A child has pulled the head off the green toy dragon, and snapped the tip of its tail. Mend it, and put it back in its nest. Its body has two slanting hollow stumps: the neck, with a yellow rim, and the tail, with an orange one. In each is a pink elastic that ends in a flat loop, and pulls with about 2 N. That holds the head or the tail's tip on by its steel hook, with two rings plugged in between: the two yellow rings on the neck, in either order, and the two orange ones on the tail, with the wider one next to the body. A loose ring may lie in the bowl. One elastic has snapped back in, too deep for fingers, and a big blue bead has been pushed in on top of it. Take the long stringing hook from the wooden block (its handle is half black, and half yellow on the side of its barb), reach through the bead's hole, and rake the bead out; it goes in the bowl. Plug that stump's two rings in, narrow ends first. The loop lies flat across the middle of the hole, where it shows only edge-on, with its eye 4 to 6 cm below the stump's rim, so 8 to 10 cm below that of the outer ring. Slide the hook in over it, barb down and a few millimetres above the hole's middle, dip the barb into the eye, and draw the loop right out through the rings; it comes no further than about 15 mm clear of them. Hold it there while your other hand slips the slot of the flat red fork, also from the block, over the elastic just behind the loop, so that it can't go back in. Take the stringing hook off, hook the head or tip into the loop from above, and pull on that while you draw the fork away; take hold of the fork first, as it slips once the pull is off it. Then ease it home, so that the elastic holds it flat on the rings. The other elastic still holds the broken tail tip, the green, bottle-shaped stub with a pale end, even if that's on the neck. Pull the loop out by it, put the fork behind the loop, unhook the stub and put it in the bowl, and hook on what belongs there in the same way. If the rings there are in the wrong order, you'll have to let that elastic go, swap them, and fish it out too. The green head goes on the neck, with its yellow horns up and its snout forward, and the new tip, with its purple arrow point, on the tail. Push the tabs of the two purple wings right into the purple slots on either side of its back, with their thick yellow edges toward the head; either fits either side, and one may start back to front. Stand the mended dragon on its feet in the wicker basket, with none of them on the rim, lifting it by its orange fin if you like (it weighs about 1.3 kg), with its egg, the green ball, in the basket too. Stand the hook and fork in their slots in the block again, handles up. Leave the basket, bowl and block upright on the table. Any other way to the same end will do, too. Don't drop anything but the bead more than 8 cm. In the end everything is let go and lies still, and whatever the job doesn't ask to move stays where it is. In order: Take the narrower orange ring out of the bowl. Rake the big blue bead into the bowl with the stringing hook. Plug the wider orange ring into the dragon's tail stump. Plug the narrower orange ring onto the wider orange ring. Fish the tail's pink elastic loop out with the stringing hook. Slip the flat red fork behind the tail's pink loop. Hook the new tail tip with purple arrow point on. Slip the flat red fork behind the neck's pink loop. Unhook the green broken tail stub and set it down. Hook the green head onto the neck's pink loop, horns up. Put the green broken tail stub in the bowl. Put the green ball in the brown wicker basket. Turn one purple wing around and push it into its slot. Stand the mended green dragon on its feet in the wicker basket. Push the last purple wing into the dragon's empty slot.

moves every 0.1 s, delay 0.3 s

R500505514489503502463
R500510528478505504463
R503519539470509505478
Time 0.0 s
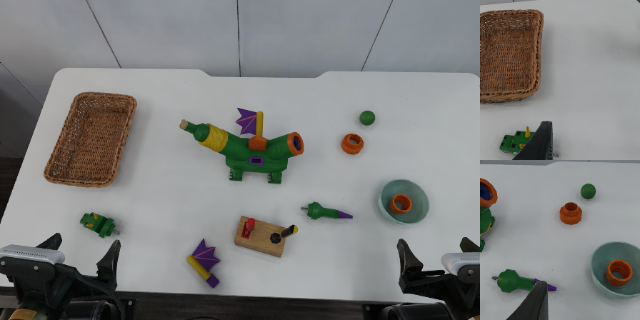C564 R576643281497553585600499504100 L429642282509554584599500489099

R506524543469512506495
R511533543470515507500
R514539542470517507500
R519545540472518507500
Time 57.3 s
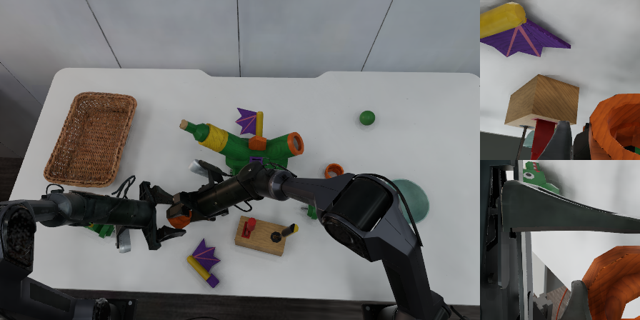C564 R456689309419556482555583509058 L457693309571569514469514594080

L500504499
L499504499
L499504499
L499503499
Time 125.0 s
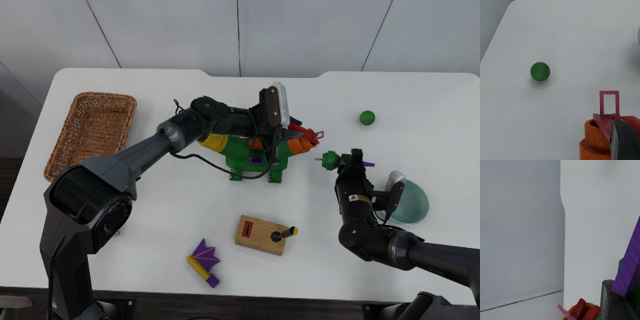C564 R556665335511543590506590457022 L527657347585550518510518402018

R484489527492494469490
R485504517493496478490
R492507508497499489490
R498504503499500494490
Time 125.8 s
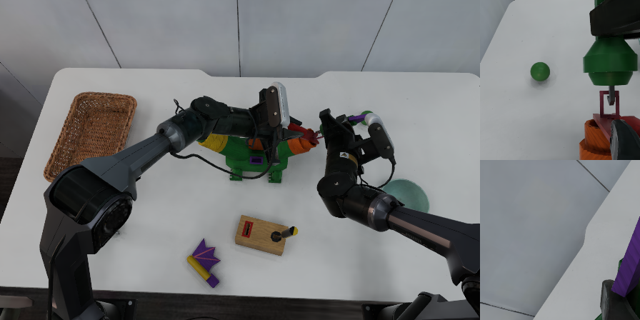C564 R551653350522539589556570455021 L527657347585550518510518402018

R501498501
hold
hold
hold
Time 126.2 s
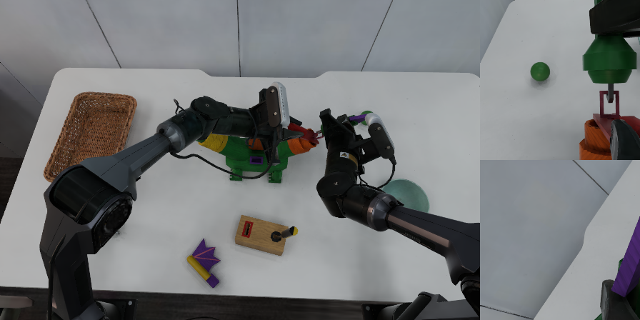C564 R552653350524538589557569455021 L527657347585550518510518402018

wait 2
R500503500
R501505500
R501507501
R502508500500500501490
R503507499
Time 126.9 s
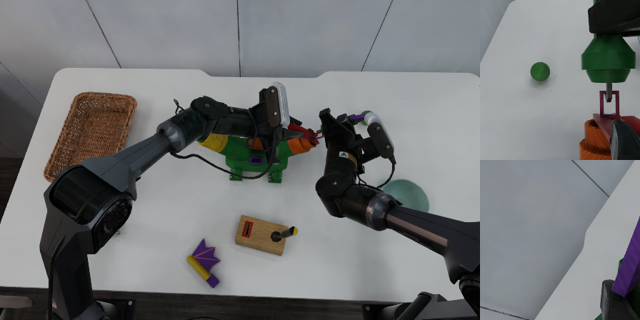C564 R551653351524538589557569456021 L527657347585550518510518402018

R503505499
R502504499
R503504499
R503504499
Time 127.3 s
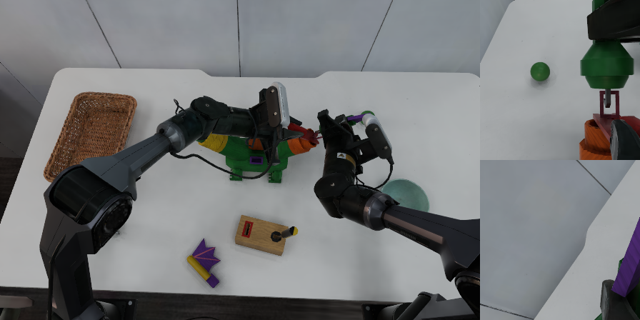C564 R551654351523537590558569456021 L527657347585550518510518402018

R502504499
R502504499
R501503499
R500502499
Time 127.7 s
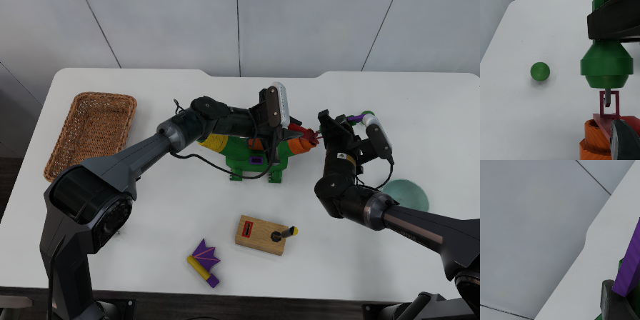C564 R551654351524537590557569456021 L527657347585550518510518402018

hold
hold
R501502500
R503504500
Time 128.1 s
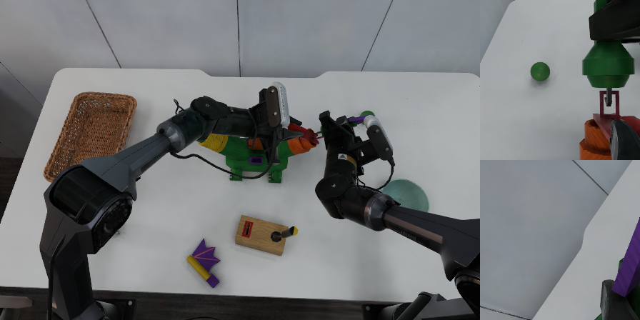C564 R552655350524538590557569456022 L527657347585550518510518402018

R504506500
R505507500
R503504500
R501502500
R503499500
R505496500
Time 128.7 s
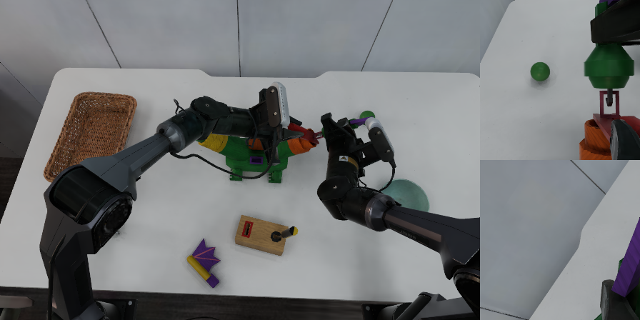C564 R553657350523538590557569456022 L527657347585550518510518402018

R507495499
R508492499
R507492499
R505494499
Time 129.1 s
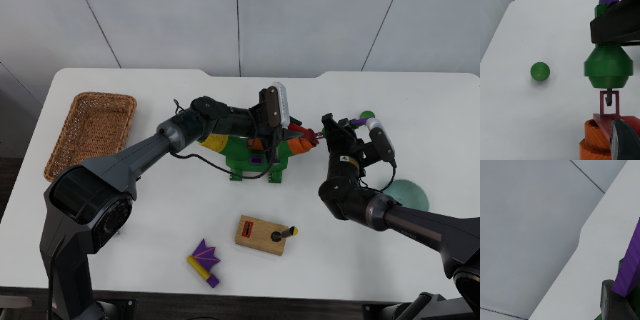C564 R554657351523538589557569456022 L527657347585550518510518402018

R505494499
R505494499
R506495499
R505495499
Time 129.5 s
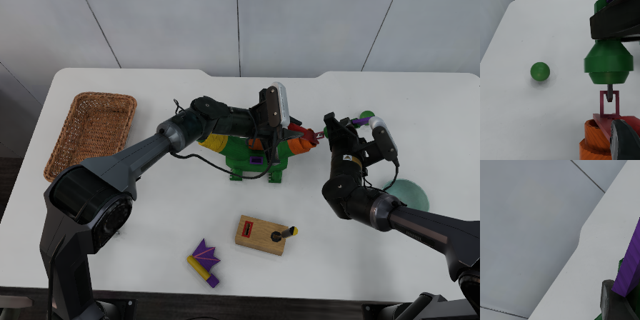C564 R554656350522539589557569456022 L527657347585550518510518402018

R505495499
R505495499
R505497500
R505498500
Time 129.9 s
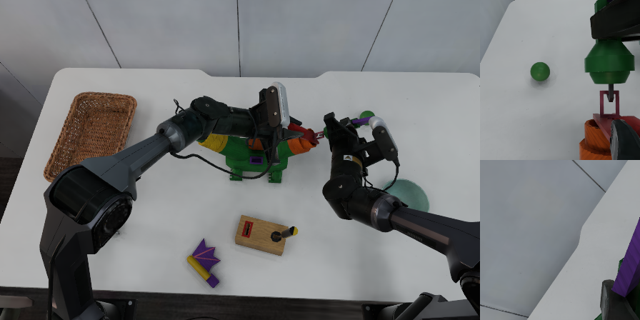C564 R554656350522539590557569456022 L527657347585550518510518402018

R504498500
R503498500
R503498500
R502499500
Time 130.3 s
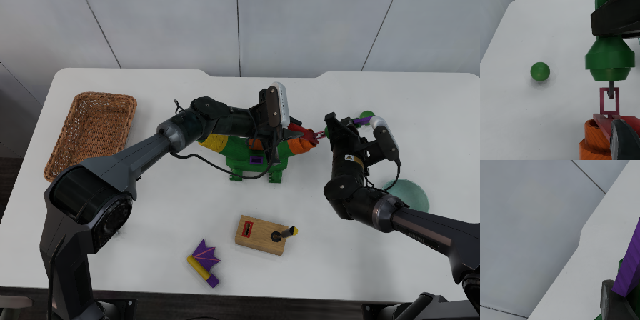C564 R554656350522539590558569456022 L527657347585550518510518402018

hold
hold
hold
hold
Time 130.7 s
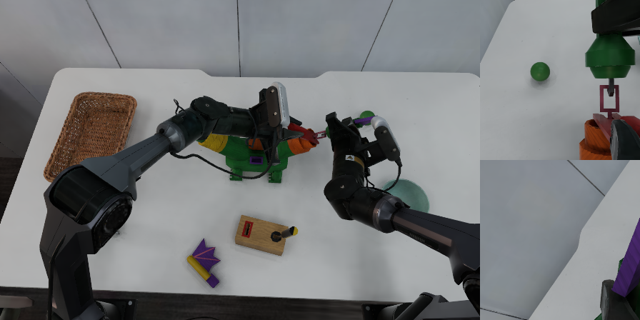C564 R555655350523538590557569456022 L527657347585550518510518402018

L499498499
L498495498
L493490497
L488486495
L484480493
L481477492
L476471490
L471467488
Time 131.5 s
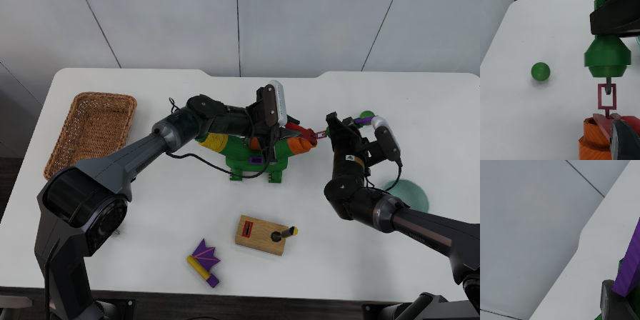C564 R555655350523538590557569456022 L525654346585550518510518402018

R494504501 L479477491
R487508502501500500490 L490488495
R483512502 L497498497
R480514502 L500501497
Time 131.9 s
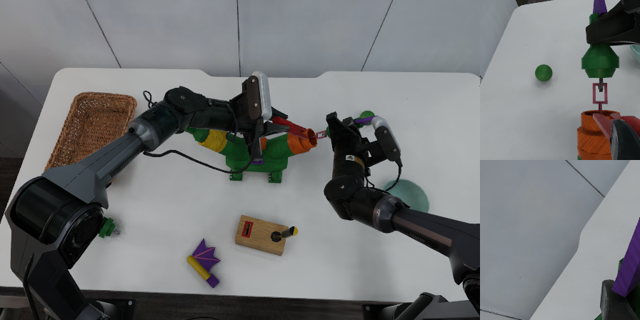C564 R555655350523538590557569456022 L517645344585550518510518402018

R481513502 L500501497
R482512502 L500500498
R484510502
R486509502
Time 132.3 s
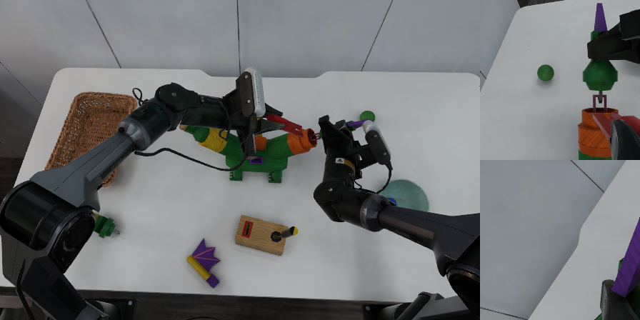C564 R551659350524537590556570456022 L515643343585550518510518402018

R487508502
R488508501
R488507501
R489507501
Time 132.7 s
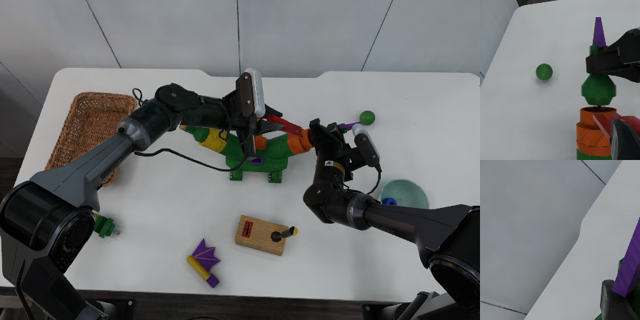C564 R548661350524537590557570456022 L515643343585550518510518402018

R491506501
R493504500
R494503500
R495503500
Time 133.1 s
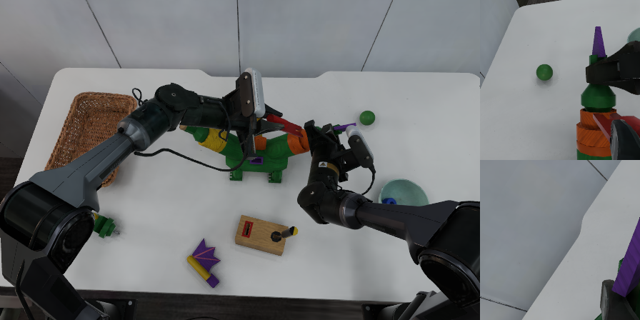C564 R545663351524537590557570456022 L515643343585550518510518402018

R495503500
R495503500
R496503500
R497502500
R498501500
hold
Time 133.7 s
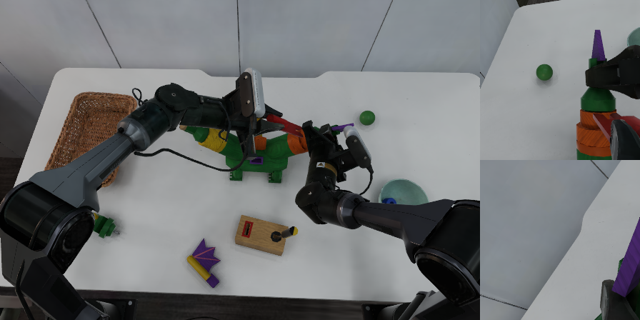C564 R545663351524537590557569457022 L515643343585550518510518402018

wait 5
R499501500500500501516
R499501500500500501516
R499501500500500501512
R498502499
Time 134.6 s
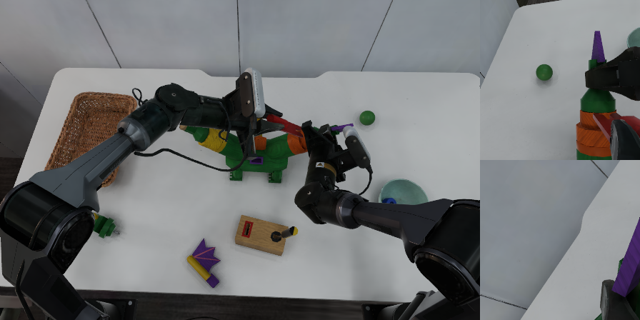C564 R544664351524537590557570456024 L515643343585550518510518402018

R498503499
R498503499
R499502499
R499502499
